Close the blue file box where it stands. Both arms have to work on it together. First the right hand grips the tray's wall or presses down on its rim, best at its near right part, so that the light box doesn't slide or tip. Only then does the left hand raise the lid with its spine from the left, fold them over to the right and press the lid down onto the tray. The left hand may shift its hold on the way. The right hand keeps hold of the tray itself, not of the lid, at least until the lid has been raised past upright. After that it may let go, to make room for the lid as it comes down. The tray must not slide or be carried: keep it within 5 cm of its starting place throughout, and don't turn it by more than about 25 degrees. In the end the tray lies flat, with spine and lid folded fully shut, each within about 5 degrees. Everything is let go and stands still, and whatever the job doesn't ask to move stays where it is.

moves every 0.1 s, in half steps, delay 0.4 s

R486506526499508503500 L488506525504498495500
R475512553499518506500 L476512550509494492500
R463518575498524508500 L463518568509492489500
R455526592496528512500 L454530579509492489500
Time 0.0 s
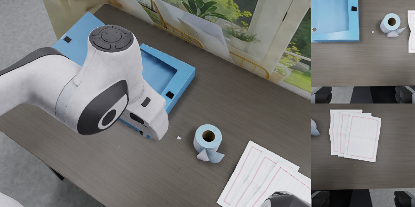C559 R574660269502600498583498445079e508574175 L483657333501600500583499444078e416574237

R452532601496530515500 L450538584511492491500
R455534599496532515500 L450540581511494491500
R457534601496532515500 L450540581512494492500
R457534601496532515500 L450540581512494492500
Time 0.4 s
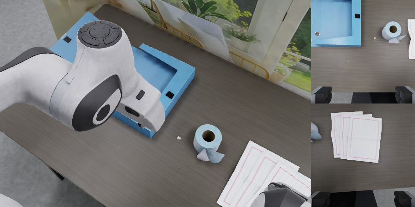C559 R571661274501600499579499439078e510573177 L481657339507600504585496447078e417574238

R457532598496532515500 L451538578510492493500
R455532599497532517500 L450540576509492492500
R453534599497532517500 L449540579511492491500
R455534595496532515500 L453538577511494491500
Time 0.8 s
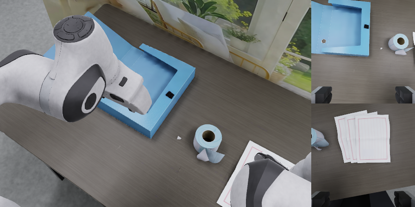C559 R564664286495600499570502429078e515570188 L475660350514598511587493451078e419572243

R453534596496532515500 L454538579509492489500
R453536599496534515500 L455538580508492487500
R453534596497532517500 L459536580508492487500
R453536599497532517500 L459540580508492487500
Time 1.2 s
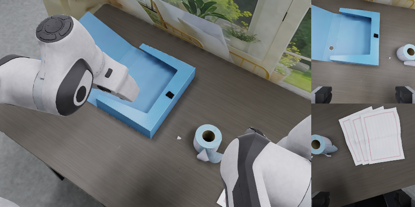C559 R559667299489599499559505420078e521568199 L467664361519596519589492454078e421570249

R453538599497532517500 L460540581508492487500
R453538596496532515500 L463540578508492487500
R452540597497534517500 L459542580509492489500
R452540597497534517500 L457544579511492491500
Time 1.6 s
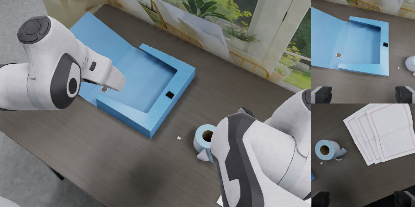C559 R553671310485599499548507413078e526568208 L460668371524594525590489457078e422569256

R452538594498532516500 L455542578511492491500
R453540596498532516500 L453544577512492492500
R452540597497534517500 L449544579512492492500
R452540594497532517500 L450542576511492495500
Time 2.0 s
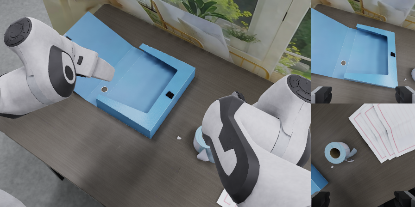C559 R547675323479598502533509406078e531570220 L452672382531589532590482461078e424568268

R450542595497532517500 L449544575509492496500
R452546597497534517500 L447544576510492493500
R452544594497534517500 L446546574510492493500
R452546594497534517500 L439550571510492493500
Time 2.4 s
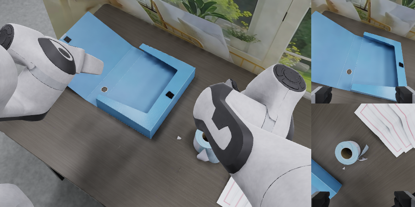C559 R541680336474596505519510402078e535573231 L445678391537584540591477464078e429569279

R452548594497534517500 L433554569511492491500
R453546591497532517500 L434554563511492491500
R453550591497532517500 L432558560511492491500
R454552593497532517500 L433560559512492489500
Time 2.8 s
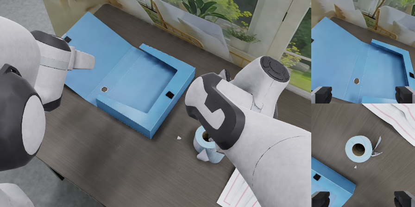C559 R535685348470595508504509401078e538578241 L437683400539579547591474467078e441572290

R455550592498532516500 L437560554512492489500
R455554592498534516500 L435562550511492488500
R455556592497534517500 L433564547511492488500
R458556588497534517500 L434562546511492488500
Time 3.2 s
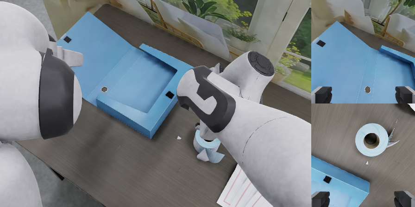C559 R530690358466594511491508401078e539584249 L429688407541574553591471470078e448576300

R460560589497534517500 L431566541513492487500
R462562588498532516500 L431566536513492487500
R466560583497532514500 L434564532514494488500
R473548564498524511500 L452550525511496491500
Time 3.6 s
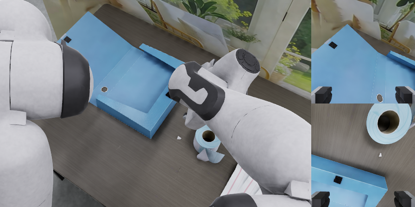C559 R523697371463591516474507404078e540593260 L418695413543568560590466473078e449584312

R477542556498522511500 L459544522509496492500
R479536548499520510500 L467538519509496492500e496546541
R481532544498520508500 L471534517510496493500e498544537
R483530540498518508500 L473532513508498494500
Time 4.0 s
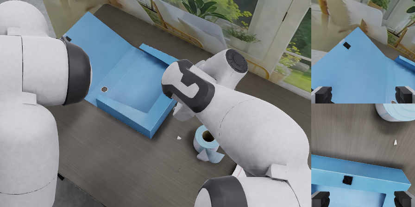C559 R519704380460590520462505407078e539601267 L409702416545562565589462475078e447591321

R484528534498516508500 L474530512507498496500
R487526530500514507500 L474524512507498496500
R487524528499512506500 L476520511508498497500
R488524525499512506500 L478520510508498497500
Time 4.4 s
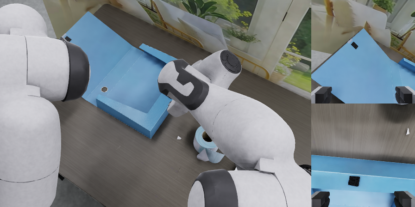C559 R516709387459588523454503411078e538608272 L403708418546558568588459475078e444596326

R488522525499512506500 L479520509508498497500e507536524
R487520523499512506500 L482520509507498496500e509536525
R489518519499510506500 L487520509
R491514516499508506500 L491516508
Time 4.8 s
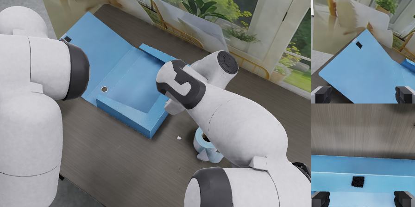C559 R515712390459588525451502413078e537611274 L400710418546556569588458476078e444599329

R493512512499508506500 L494512509
R495510511498508504500 L497508509
R494508509499506503500 L496506508
R494508509499506503500 L497506507
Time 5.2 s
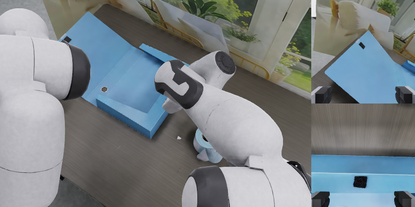C559 R514713391459587526449501414078e536614275 L398711418546554571587457476078e443601330

R494508506 L496508505
R496508505 L499508503
R499504503 L501506502
hold
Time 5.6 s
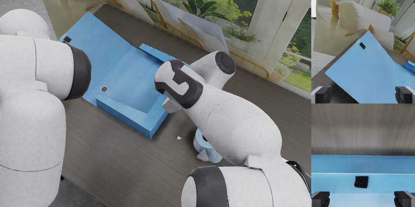C559 R514714392458587526448501415078e536614275 L398712419546553571587457476078e444602331

hold
hold
hold
hold
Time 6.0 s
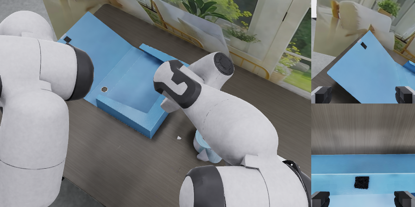C559 R513715393458587527446500416078e535616276 L397713419546553571587457476078e444604332

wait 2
R487512506 L495524496
R477524515500496500500 L488548493500498500500
R472538519 L491560497
R469548523 L495566503
R481550515 L505556518e507552529
R492548510 L510544534e512552526
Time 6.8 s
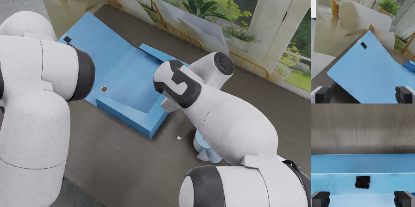C559 R513715393458587527446500416078e535616276 L397713420546553572587458476078e445605333

R502542503 L519530547
R506550494 L529522555
R505560489 L531514554
R506568487 L527510547
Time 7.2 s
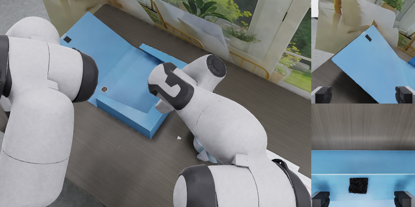C559 R508720394457587526447500415078e533620278 L397720419545553572588458477078e445609335

R506568487 L515500531494496499500e521516503
R506568487 L507492517494494499500e521506498
R506568487 L506474506496494498500
R506568487 L509458499498494497500
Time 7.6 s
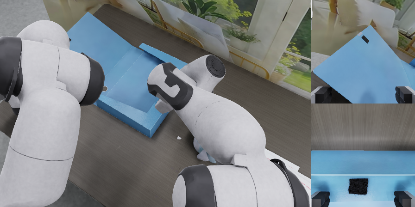C559 R508720395457586527447500415078e533621279 L400723425546552572587459474078e447614338

R506568487 L518436488503498493500
R506568487 L529416478506500491500
R504568485 L529424476506500491500
R504568485 L536418467506502487500
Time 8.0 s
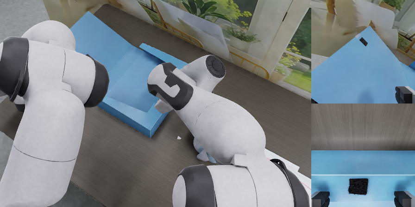C559 R508720395457586527447500415078e533621279 L403722429547551572587458474078e450615338

R504568485 L543414460506504484500e510424450
R504568485 L545420456503506483500e510428450
R504568485 L552418451501504480500
R504568485 L558418447496502476500
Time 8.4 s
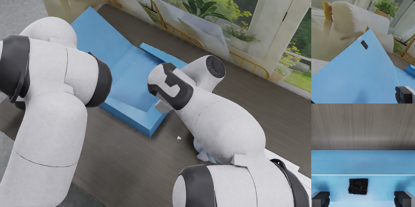C559 R508720396457586527446500416078e533621279 L405713429547549574586458472078e452610335

R504568485 L556424446495502474500
R504568485 L562424442490504473500
R504568485 L566424437487504473500
R504568485 L558438442486504476500
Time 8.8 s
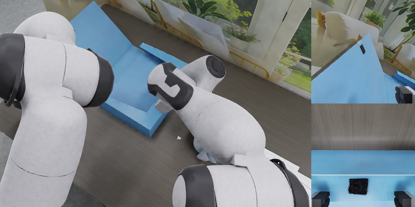C559 R508720396457586527446500416078e533621279 L410702426551542575583454469078e454603329

R504568485 L563440439483502478500
R504568485 L567444439481502479500
R504568485 L557456445482502483500
R504568485 L564456441481502482500
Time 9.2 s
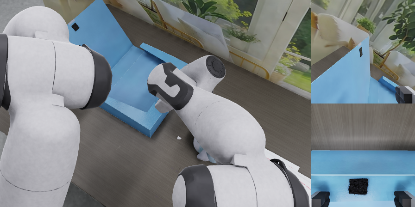C559 R508720396457586527446500416078e533621279 L417692422555537574578445469078e455594322

R504568485 L568456436478504481500
R504568485 L554466445480504484500
R504568485 L562468442477502487500
R504568485 L569470437471502488500
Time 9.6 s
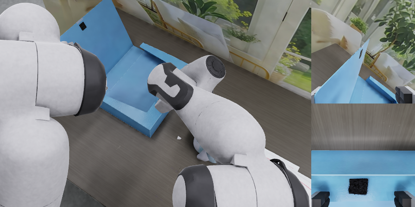C559 R508720396457586527446500416078e533621279 L425685417559536573573437472078e454586313

R504568485 L557478445474502493500
R504568485 L567474441471502496500
R504568485 L572474438467502498500
R504568485 L559476444472502497500
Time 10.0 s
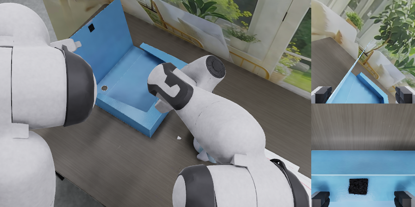C559 R508720396457586527446500416078e533621279 L433680412561538569568431477078e451580305

R504568485 L565474442472500497500
R504568485 L569474437470498498500
R504568485 L561478443473498499500
R506560487 L571482441474498501500
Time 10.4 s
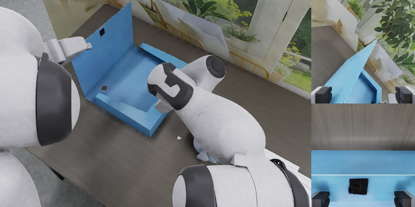C559 R508720396457586527446500416078e533621279 L443678407561547564568428487078e447574296

R505550489 L576488437474498505500
R504548492 L564492445477498506500
R502524496 L570502446479500509500
R503498501 L571512448482502512500
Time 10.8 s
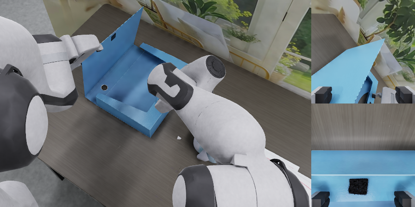C559 R508720396457586528446500416078e533621279 L452676401559555559569427499078e440571288

R502492503 L557512455484504513500
R522474490 L556518458486504514500
R541458475 L552522463487502516500
R549450465 L547522469487502516500
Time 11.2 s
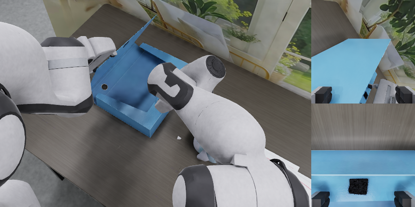C559 R508720396457586528446500416078e533621279 L462677395556563554571430509078e436570284

R564442448 L546530472487502516500
R571442434496496501500 L546536475486502519500
R568446426496494501500 L542540477487502521500
R568450419496492501500 L542546480486500522500
